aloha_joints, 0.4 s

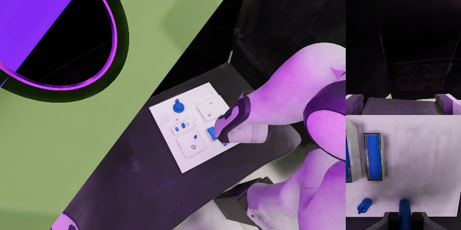R joints 32 14 -38 -167 31 164 15, 268 -336 46, -19 2 -98, -12 -99 1, 15. L joints 1 -39 0 -158 2 177 44, 463 259 495, 85 2 -53, 1 -100 -2, 78. Camera 197 71 813, 39 -26 -89, -55 -83 0
[0.022, -0.682, 0.001, -2.765, 0.037, 3.094, 0.777, 1.00, 0.552, 0.238, -0.665, -2.907, 0.534, 2.864, 0.262, 0.19]

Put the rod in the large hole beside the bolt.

[0.022, -0.682, 0.001, -2.765, 0.037, 3.094, 0.777, 1.00, 0.754, 0.122, -0.941, -2.944, 0.256, 2.822, 0.461, 0.09]
